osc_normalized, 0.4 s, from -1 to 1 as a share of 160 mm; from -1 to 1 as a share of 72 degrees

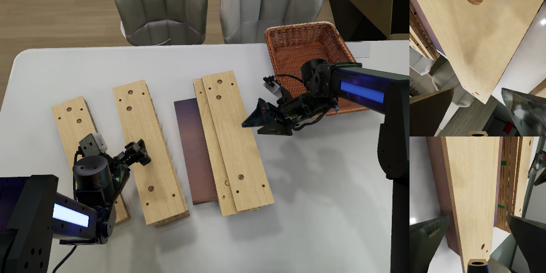R 449 -171 126, 6 78 -63, 2 63 78, 75. L 464 132 113, 76 -32 -56, -9 81 -58, 66. Camera 173 13 800, 38 -8 -92, -21 -98 0

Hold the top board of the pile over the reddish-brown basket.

[-0.006, 0.094, -0.114, 0.027, 0.003, -0.003, -0.80, 0.003, -0.038, 0.002, 0.003, -0.004, 0.001, -0.58]
